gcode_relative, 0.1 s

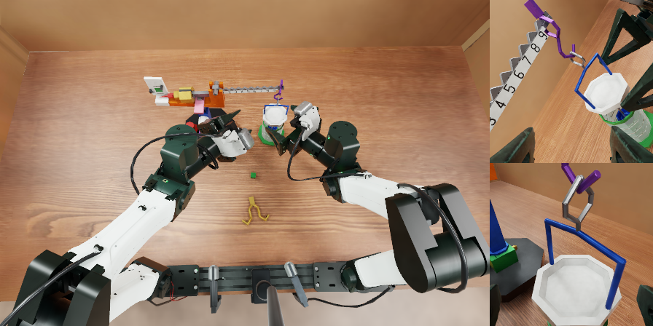R 397 -76 147, 73 65 -22, 67 -74 0, 92. L 355 32 212, 69 -69 -23, -66 -47 -59, 51. Camera 61 25 785, 32 0 -95, -2 -100 -1

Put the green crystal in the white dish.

T1 G91 G1 X-2.6 Y-1.8 Z1.0 A0.0 B0.0 C0.0 S93.4
